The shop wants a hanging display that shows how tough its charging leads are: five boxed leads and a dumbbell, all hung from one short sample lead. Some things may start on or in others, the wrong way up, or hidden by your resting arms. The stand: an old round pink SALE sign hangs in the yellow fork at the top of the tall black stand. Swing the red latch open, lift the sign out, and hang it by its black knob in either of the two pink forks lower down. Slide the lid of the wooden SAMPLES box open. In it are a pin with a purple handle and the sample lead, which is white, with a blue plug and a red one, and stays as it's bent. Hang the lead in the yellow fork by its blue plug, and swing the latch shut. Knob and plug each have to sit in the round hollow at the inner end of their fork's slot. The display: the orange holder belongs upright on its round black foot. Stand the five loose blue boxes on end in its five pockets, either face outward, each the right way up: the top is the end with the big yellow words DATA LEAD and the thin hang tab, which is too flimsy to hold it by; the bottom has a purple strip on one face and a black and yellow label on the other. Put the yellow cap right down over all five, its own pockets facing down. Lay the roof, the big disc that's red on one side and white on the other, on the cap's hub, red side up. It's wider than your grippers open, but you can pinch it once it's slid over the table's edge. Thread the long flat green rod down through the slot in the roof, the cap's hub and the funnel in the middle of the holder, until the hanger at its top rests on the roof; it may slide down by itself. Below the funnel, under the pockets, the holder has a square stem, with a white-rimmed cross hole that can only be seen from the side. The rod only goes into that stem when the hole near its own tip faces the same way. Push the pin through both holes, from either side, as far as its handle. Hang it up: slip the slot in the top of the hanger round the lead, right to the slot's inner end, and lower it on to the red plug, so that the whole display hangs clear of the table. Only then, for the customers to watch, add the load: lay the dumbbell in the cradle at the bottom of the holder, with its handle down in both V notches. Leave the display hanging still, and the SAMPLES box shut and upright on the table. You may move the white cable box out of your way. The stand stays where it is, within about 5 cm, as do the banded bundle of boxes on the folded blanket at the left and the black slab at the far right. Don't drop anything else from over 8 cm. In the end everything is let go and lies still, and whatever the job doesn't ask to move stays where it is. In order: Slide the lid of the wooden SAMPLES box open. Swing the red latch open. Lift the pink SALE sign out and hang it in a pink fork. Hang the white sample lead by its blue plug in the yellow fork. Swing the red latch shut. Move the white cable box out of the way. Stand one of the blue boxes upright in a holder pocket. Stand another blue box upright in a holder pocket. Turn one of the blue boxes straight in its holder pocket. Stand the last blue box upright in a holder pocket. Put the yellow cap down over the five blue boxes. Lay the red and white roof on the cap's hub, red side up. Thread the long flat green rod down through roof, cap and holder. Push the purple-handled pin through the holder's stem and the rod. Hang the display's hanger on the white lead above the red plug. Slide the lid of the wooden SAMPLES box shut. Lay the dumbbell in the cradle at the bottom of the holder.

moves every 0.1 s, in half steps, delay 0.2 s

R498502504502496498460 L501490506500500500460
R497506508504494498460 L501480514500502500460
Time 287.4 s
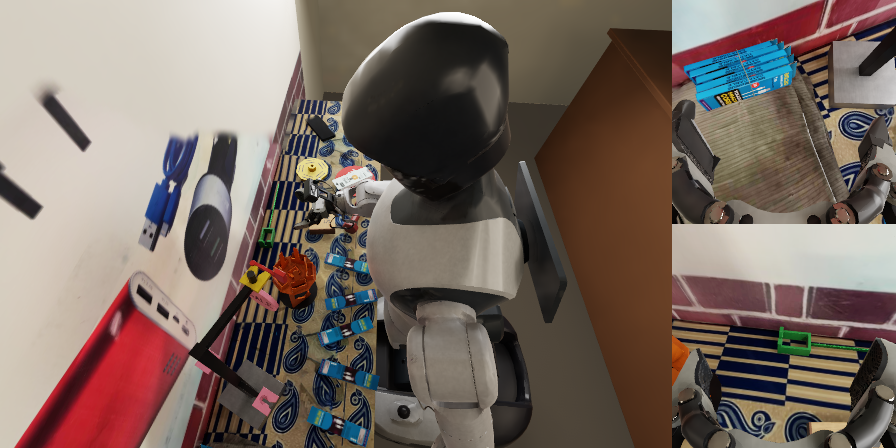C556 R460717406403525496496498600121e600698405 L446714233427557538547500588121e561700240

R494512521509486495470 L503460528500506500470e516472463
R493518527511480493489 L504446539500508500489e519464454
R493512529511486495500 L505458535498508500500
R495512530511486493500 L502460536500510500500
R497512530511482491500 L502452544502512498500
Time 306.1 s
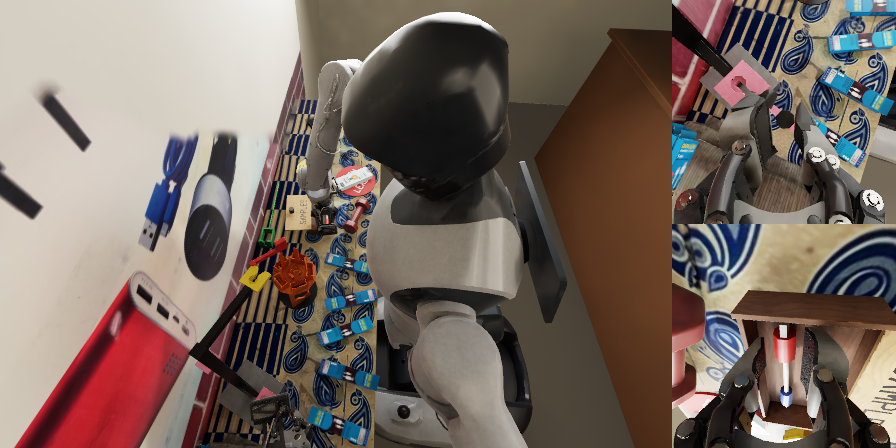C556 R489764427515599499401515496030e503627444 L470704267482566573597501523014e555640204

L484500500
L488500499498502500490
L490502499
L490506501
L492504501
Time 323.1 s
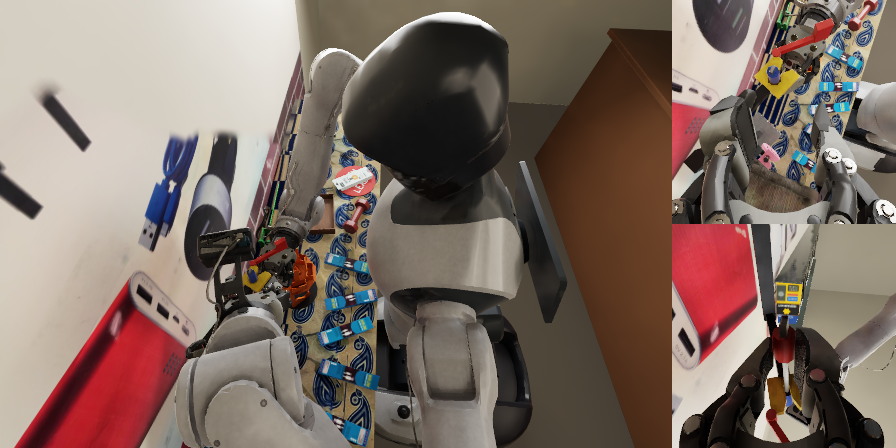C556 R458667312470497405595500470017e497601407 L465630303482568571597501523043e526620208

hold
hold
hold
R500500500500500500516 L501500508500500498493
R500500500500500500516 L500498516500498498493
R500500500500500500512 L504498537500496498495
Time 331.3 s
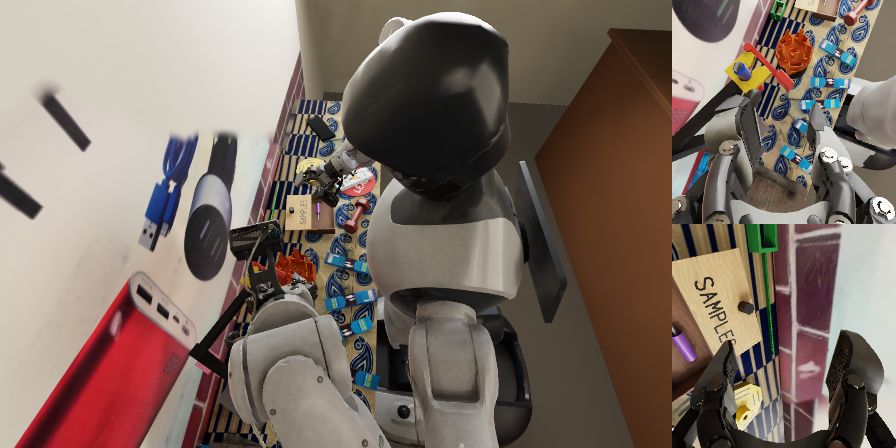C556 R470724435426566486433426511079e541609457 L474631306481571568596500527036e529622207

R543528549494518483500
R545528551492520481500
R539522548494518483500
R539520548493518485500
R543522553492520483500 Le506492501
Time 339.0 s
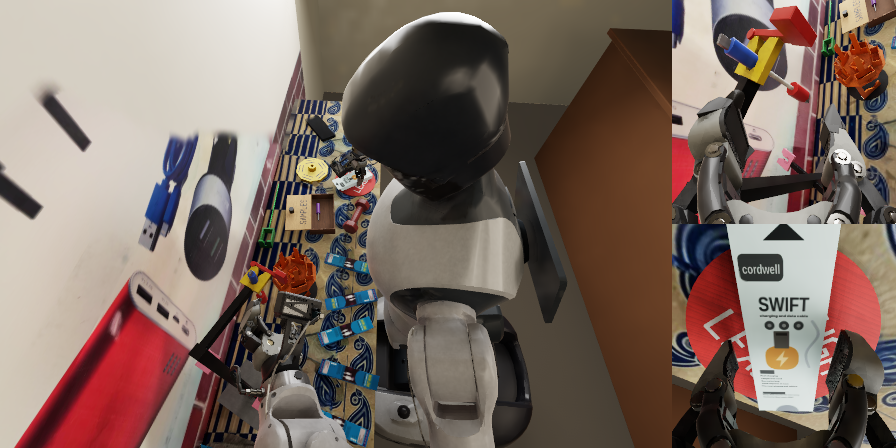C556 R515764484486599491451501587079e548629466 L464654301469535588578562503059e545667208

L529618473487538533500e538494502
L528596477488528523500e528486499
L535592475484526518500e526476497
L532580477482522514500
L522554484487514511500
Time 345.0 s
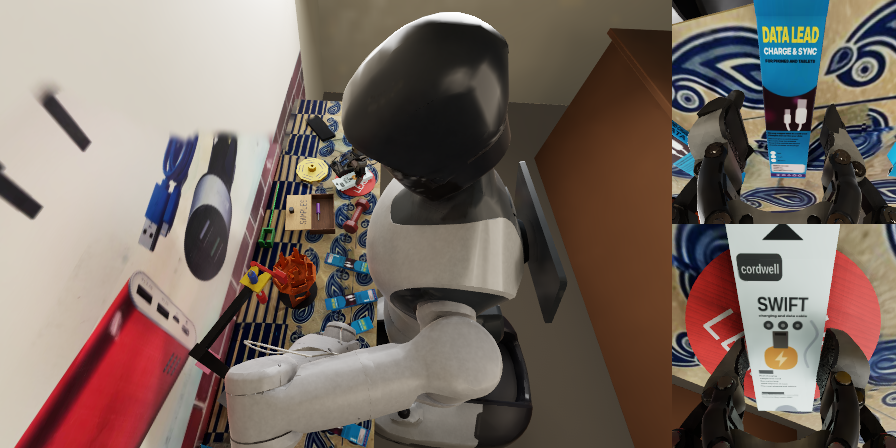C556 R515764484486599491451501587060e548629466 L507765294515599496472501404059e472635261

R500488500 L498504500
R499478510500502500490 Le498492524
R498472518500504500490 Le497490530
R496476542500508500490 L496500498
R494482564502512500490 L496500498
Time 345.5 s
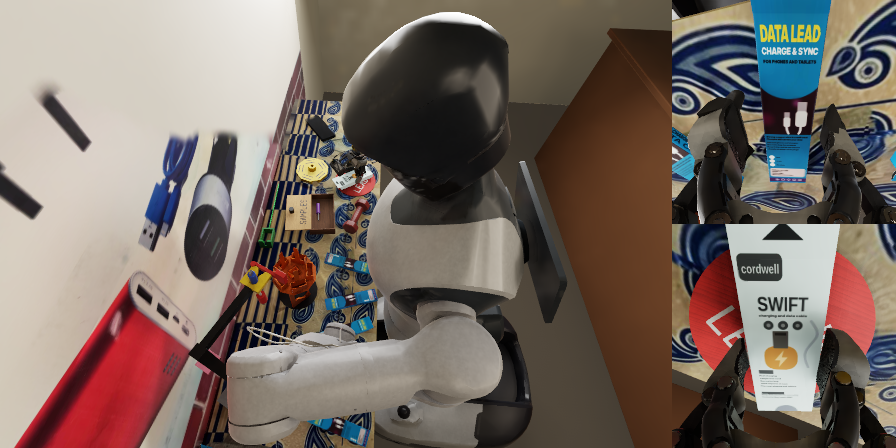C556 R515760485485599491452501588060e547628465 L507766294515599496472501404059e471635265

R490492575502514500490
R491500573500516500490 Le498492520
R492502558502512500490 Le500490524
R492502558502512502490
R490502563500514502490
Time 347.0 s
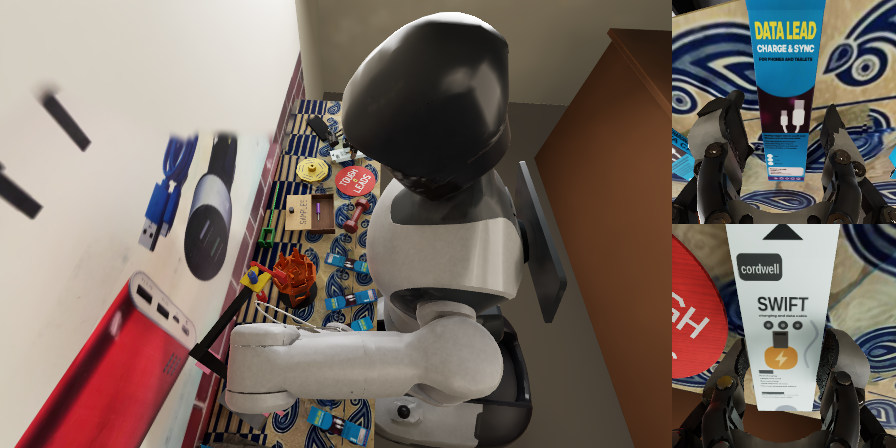C556 R513761520486599495474501596060e557653467 L507766294515599497472501404059e471632273

R494508499
R500512500
R498508500
R494506497 Le500496518
R496506500 Le502494520
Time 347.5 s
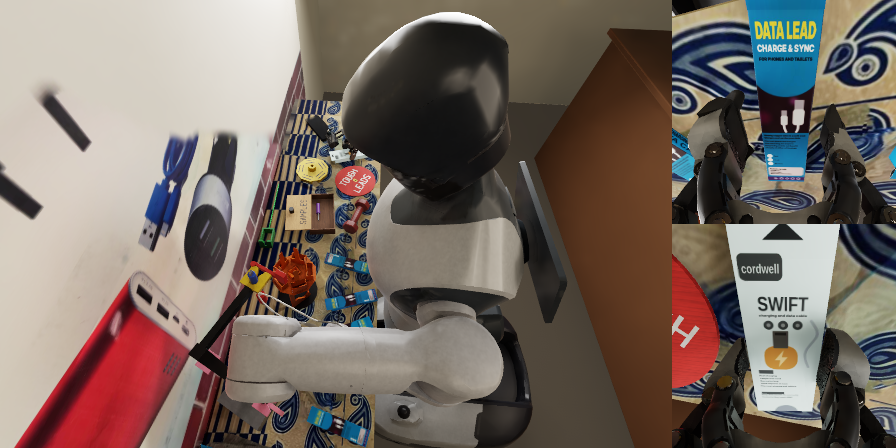C556 R512764520484599495475501597060e558659466 L506766294515599496472500404059e471631276

R496506500
R496504500
R496500500
hold
hold
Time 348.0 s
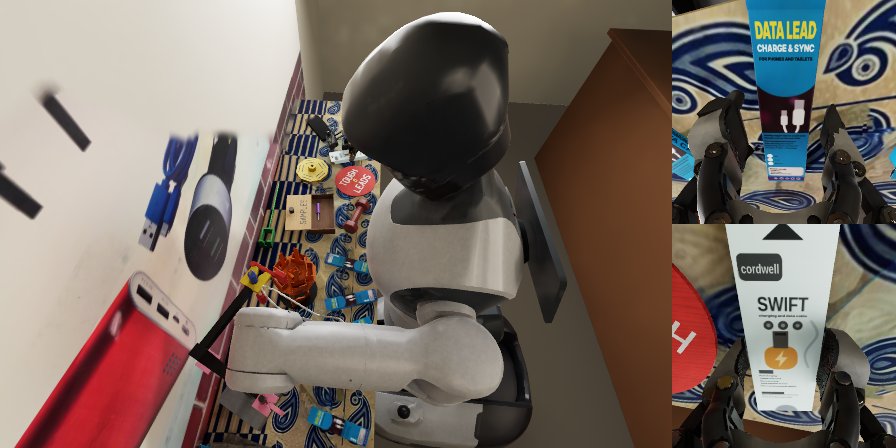C556 R511765520484599495475500597060e558661466 L506766294515599496472500404059e471630278

hold
R498500500500500500514 L500500500500500500460
R498500500500500500514 L500500500500500500460
R498500500500500500512 L500500500500500500460
L500500500500500500460
L500500500500500500460
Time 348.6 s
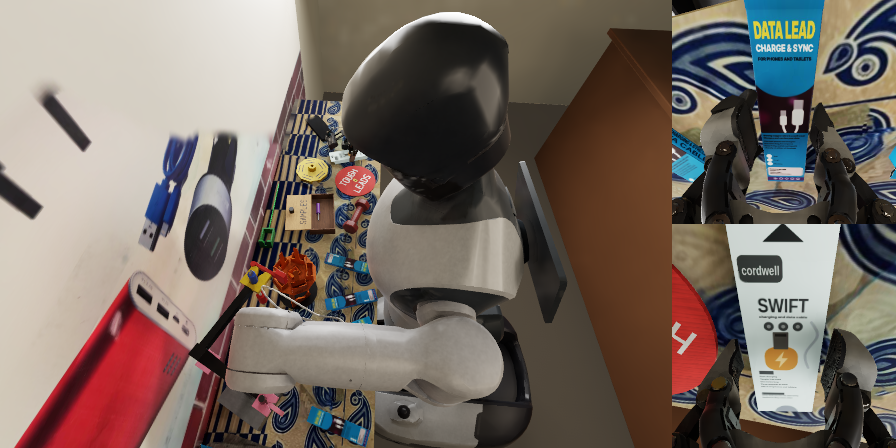C556 R511765520484599495475500597073e558661466 L506766294515599496472500404041e471630278

L500500500500500500460
hold
L500492500
L498484500
R502490500 L498472502502498498490
R504482500 L500462504504494496490
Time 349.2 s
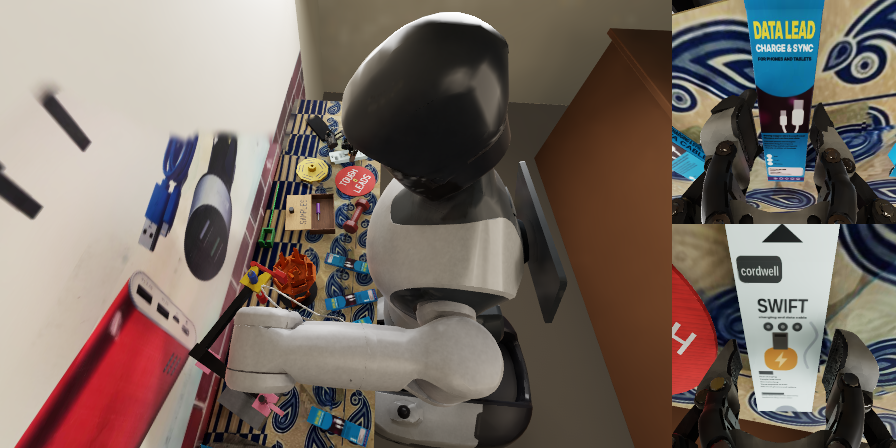C556 R511765520484599495475500597073e558659466 L506764294514599496471500404041e471628276

R508466503 L497460506509486491490
R510458503 L499462508513478487490
R519460496503498494500 L496470504516474485490
R524468484503498492500 L500476504518470484490
R534476459503496490500 L496478504518470484490
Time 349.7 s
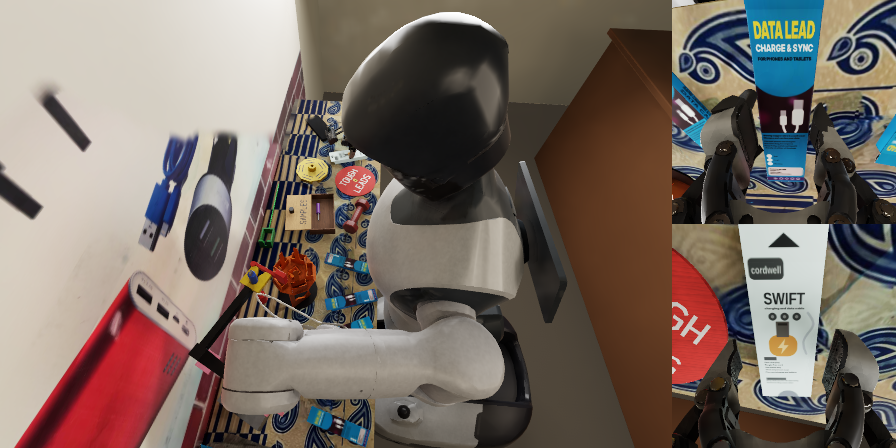C556 R510757519480598495477500597073e555648467 L506756295523597508486511402041e473621268

R534478441503496492500 L495476506516472485490
R529482449503498492500 L496482504511482489490
R517480449501500494500 L495480506511484491490
R510480439501502494500 L495474508511482489490
R511478427501502492500 L495470510511480487490
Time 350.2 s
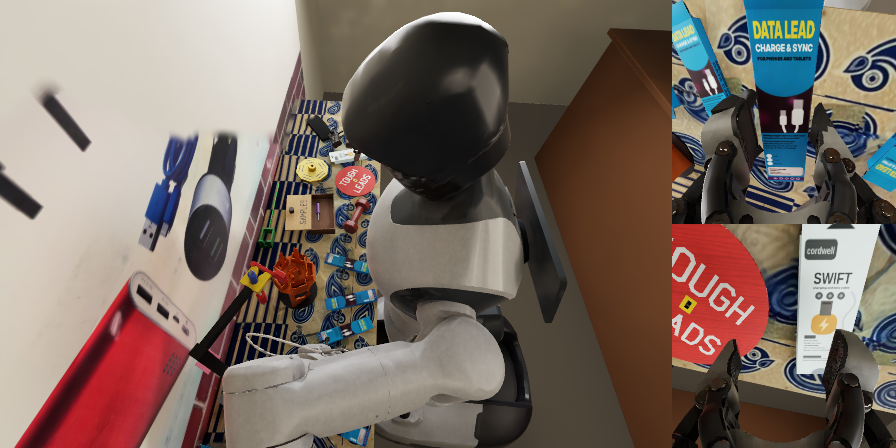C556 R516753508485599497477500597073e546628465 L505750297531592526508524403041e477617255

R509484453 L495482508507488493490
R503484454499500494500 L495480508507488493490
R498484443497504492500 L499470512511484489490
R494482425495504489500 L495464514513480487490
R493486453499502494500 L495478508507488493490
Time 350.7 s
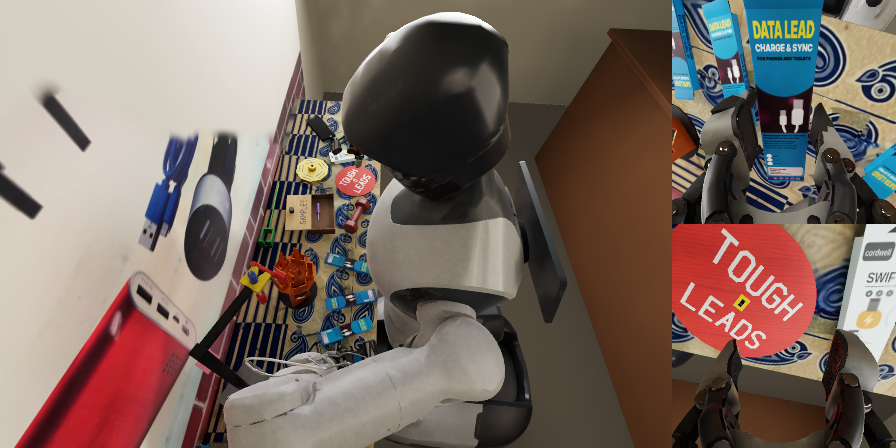C556 R517749493491600496479502598073e543618461 L505744300535586538524531408041e480615248

R491486453497502494500 L495478508507488493490
R492484443497504490500 L497470510509484489490
R485480426495504489500 L495466512513482489490e527498454
R489486451497502494500 L497478508509488493490e520502466
R493486451497502494500 L499478508509486493490
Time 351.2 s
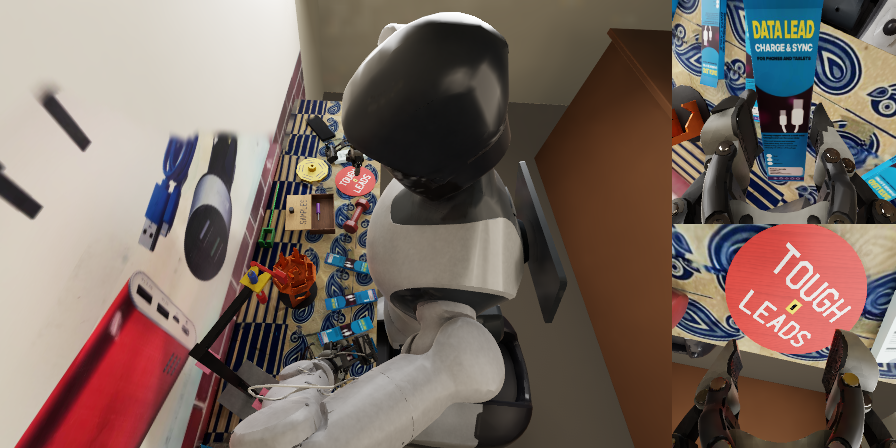C556 R515746478499600493483507598073e540611458 L504737302536579550539536415041e485613241

R496484439495504491500 L499470508511484489490
R494480425493502491500 L499466510513482487490
R495486453497500494500 L497480506507488493490
R499488452499500494500 L499480506507488493490
R504488440499504492500e503488492 L501474508511484491490
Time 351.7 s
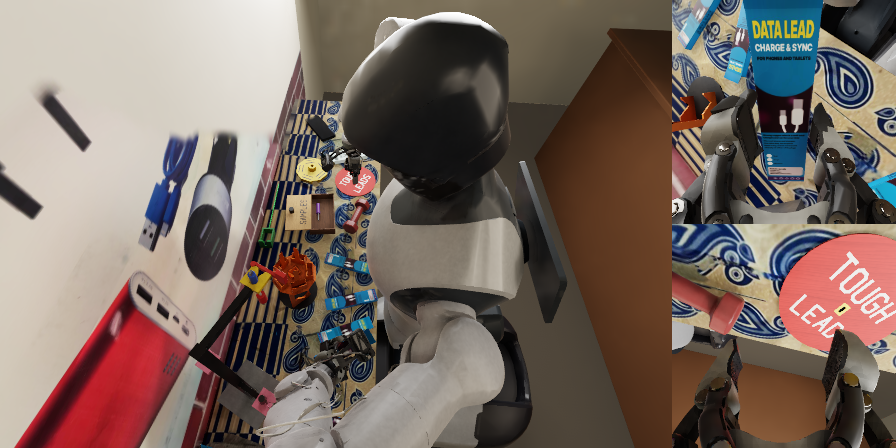C556 R514742465505599489486512598073e538607455 L503731304535572560552539424041e490613233

R506486422497504490500e503486492 L501470508513480489490
R501490450499502494500 L502480504509488493490
R501494450499500494500 L502482504509488493490
R504494440499504490500 L499478506513484489490
R506494420497504488500 L501474506515480487490
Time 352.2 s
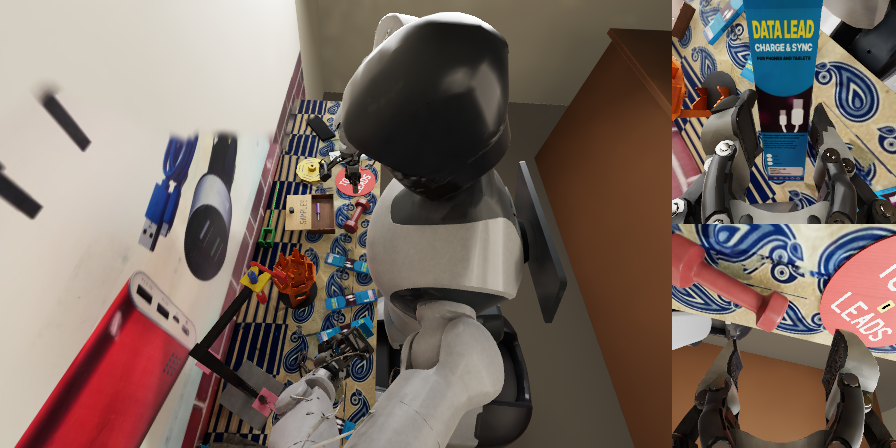C556 R514740452512599488490513599073e537605453 L502725305531564570563541434041e495613228

R505496448499502492500 L500484504509488493490
R505502448501500490500 L502486504509488493490
R506504438503502486500 L501480506513484489490e527516471
R506506418499500486500 L501478506513482487490e531518467
R505504446497500490500e489524511 L500486504509488493490
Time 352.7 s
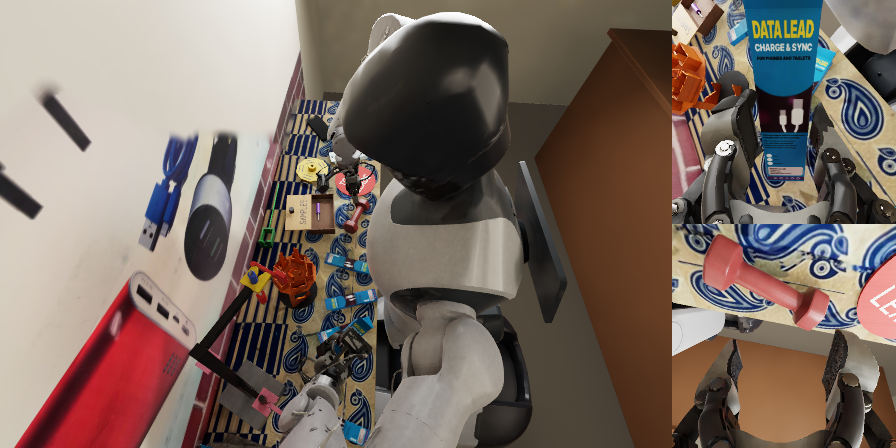C556 R515739437521597489494513599073e534606453 L502720306526554580575541448041e499615223

R505508446499500490500e485532513 L502488504511488493490
R502512436501502488500 L501486506513484489490
R504514418500500484500 L501486506515482487490
R507510446499500488500 L500490504509488493490
R507514448499498490500 L500492504509488491490
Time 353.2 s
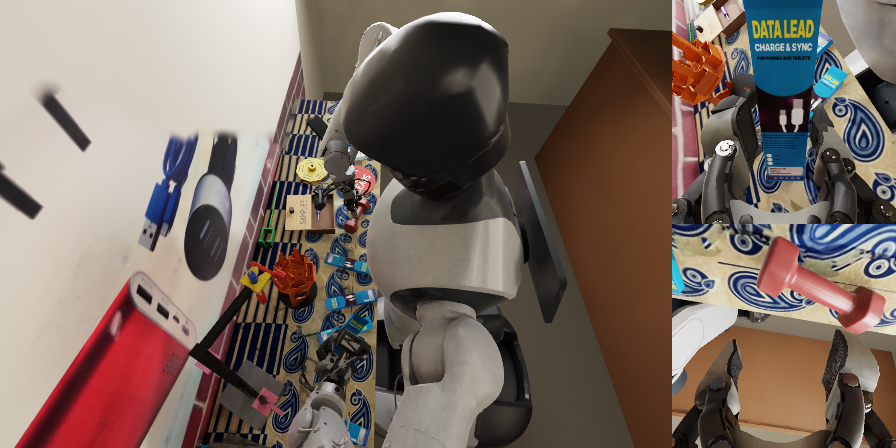C556 R515741421530595489497512599073e526613454 L502717308519543588584539463041e505619217

R504518442501500488500 L497490508513486489490
R504520426502498484500 L497490508515484487490
R505514452501498490500 L499492506511490493490
R507516452501498490500e457538486 L497492508511490493490
R506522442503500488500e448546477 L493492511515486489490
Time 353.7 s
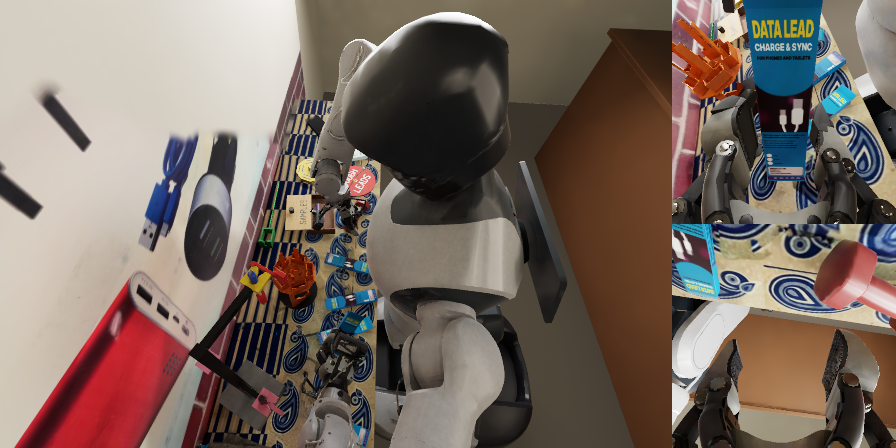C556 R516745407539591489498512599073e514622451 L501715309512534593591535476041e508624214

R507526426503498488500 L491492513517484488490
R507518452503496492500 L495494508511490491490
R511518455501496492500 L491492511511490491490
R510524445503498492500 L484490518513486489490
R513528429503498490500 L482490522515484487490
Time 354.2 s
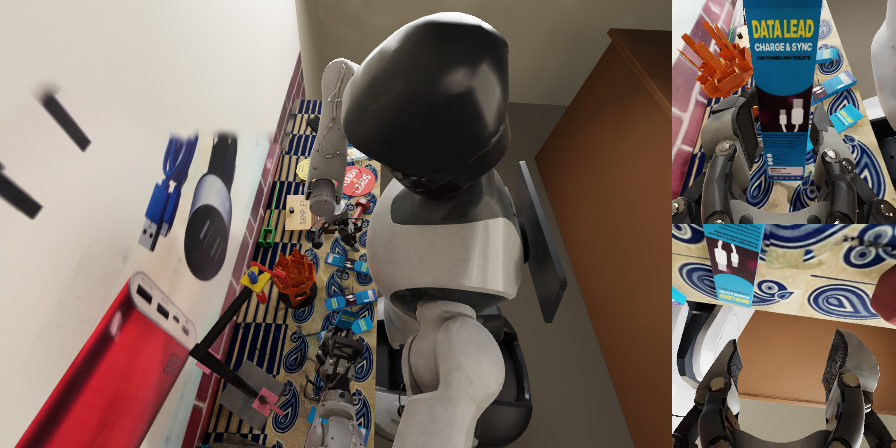C556 R516749395546589492499510600073e502631445 L499713311504523597595529490041e509630212

R511518453503498494500 L490492515511490491490
R513516453502494498500 L486492519511492491490
R514518441504494500500 L473486527515488489490
R518520425504492500500e450524423 L470484535517486488490
R515512455e462500434 L486490523511492491490
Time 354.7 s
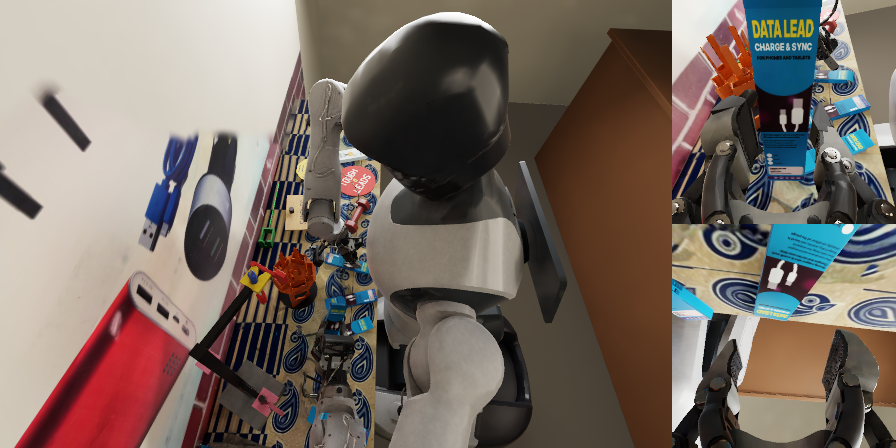C556 R518754381548587495498507600073e493639435 L493711316493512599598520504041e506635213

R510508457501488506500 L481490526511494491490
R509508447505486511500 L466484539515488487490e450516535
R518506425503484510500e467510412 L461480546520486486490e441518544
R517504429501482512500e470500404 L465482551518488486490
R510502439503480514500 L458482554518488486490
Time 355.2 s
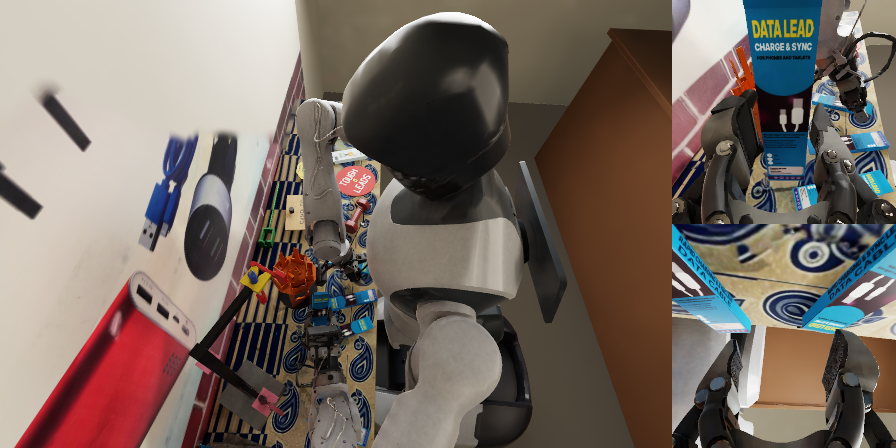C556 R520757366543590501490504599073e485642419 L485707325483501599598508517041e498641219

R509500447503484512500 L461478552518488486490
R518500464501488508500e491490433 L461478552520486486490e455522550
R520500482501492506500e494476439 L463476550520484484490e445514563
R516500500504492504500 L473482544515490487490
R521500512502494502500 L478488536513492489490
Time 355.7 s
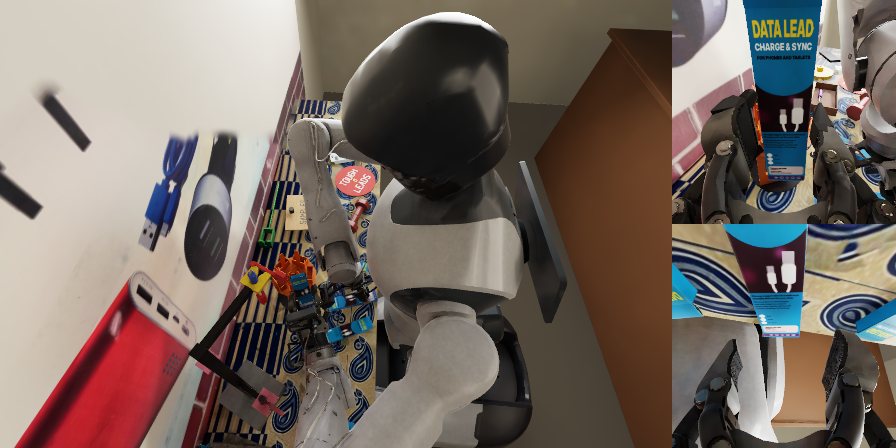C556 R522757355533594505480502598073e481641403 L473702337468489594595492531041e487646229

R526502523e500476476 L479494532513492489490e462504560
R528500525e501468470 L485496529511494491490e466502557
R514500524 L492498519505498494490
R512500517 L495502514504498498490
R513502513e502482478 L493506511
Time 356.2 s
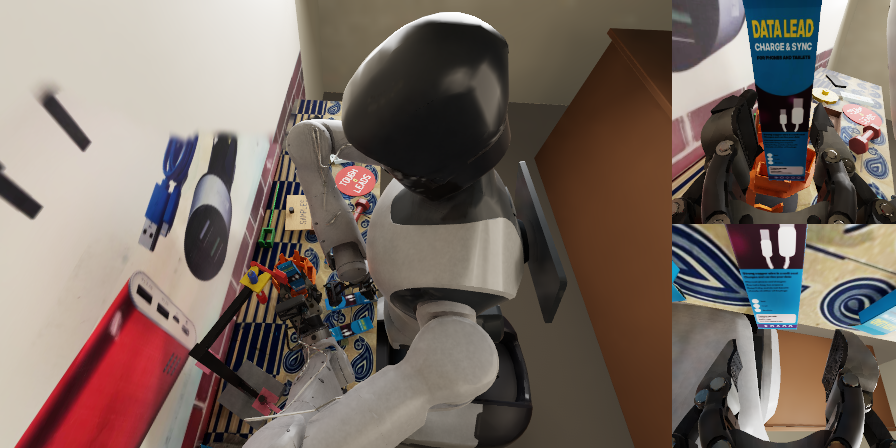C556 R527757358532594506477501597073e481636396 L468701344461484591591481536041e479648242

R513500511e503480474 L497510512502500498490
R507500515 L497510510
R509500513 L499506508502498498490
R507502509 L499508506
R506500505e502490484 L501510506
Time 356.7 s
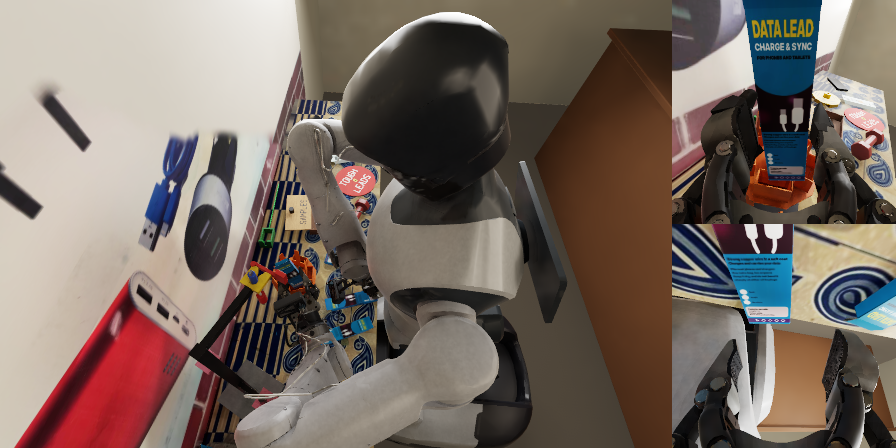C556 R529757359532594506477501597073e482634393 L466702346459482590591479537041e476648248

R504500504e502490482 L500508504
R501500506
R503500506
R504500504
R504500504
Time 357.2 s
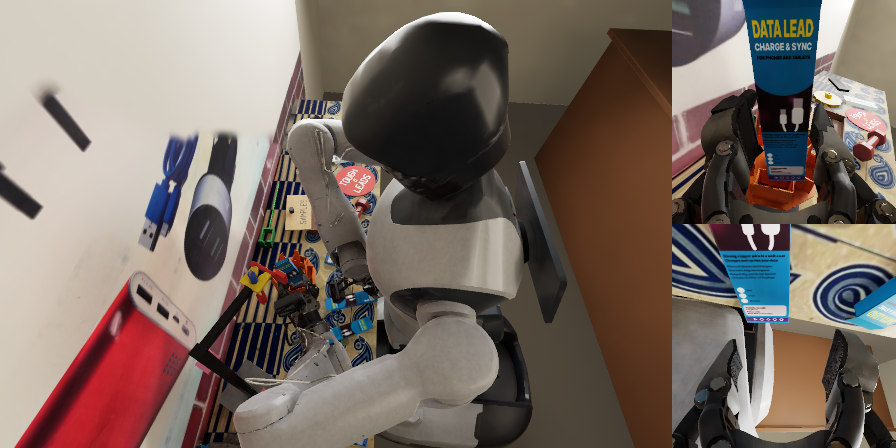C556 R529757360532594507477501597073e482633392 L466704347459482590590479537041e474649252

R504502504
R504502504
R504500504
R504500504
R504500504
R504500504
R504500504
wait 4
R494500495500500500495 L496504500500508500506
R491500491500502500495 L490506499500514500500
R476502481500502500491 L486510499498514504500
R467502472500502500491 L488512499498514504500
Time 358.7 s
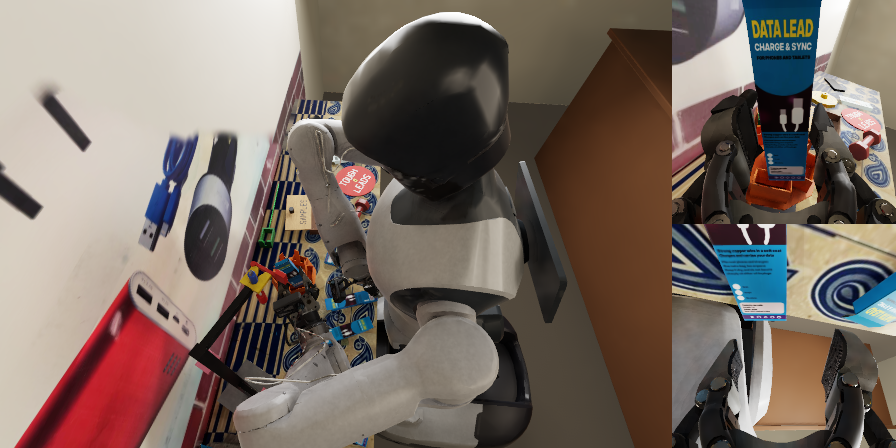C556 R529757360533594507478501597069e482633391 L466704347464482591592478532041e474649252

R457510467498502502494 L492514499498508502500e503506494
R457516469 L492514499e505514490
R464524478 L494512499
R473528485 L494510499
R486520495 L498506500
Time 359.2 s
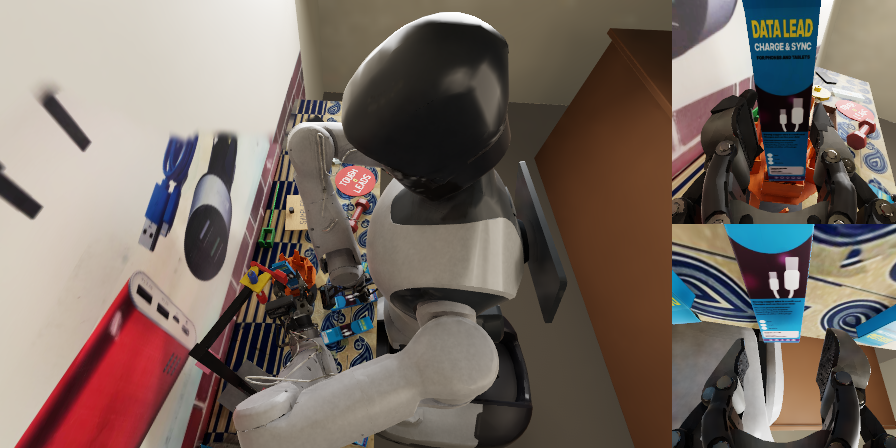C556 R520760354533594506479501598061e482634389 L464707347469482594594479527041e474649253

R490516497 L504508500497500506500
R488518497 L508510501497500510500
R490516497 L514514503495500514500
R494510497 L514514503494500516500
R498506498 L514512503494500516500
